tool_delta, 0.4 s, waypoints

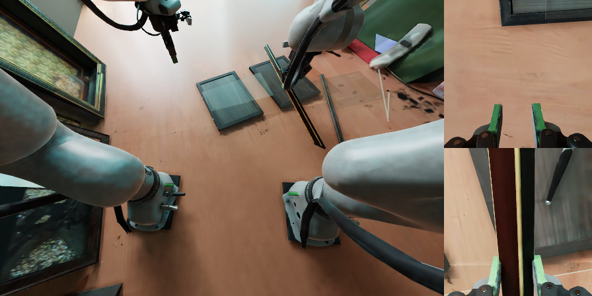R 303 493 554, -3 100 1, 98 2 21, 35. L -235 398 639, 0 100 0, 37 0 -93, 34. Camera 600, -3 91 41, 100 3 0

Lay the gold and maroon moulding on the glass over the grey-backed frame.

R542347508497498496465 L500500500
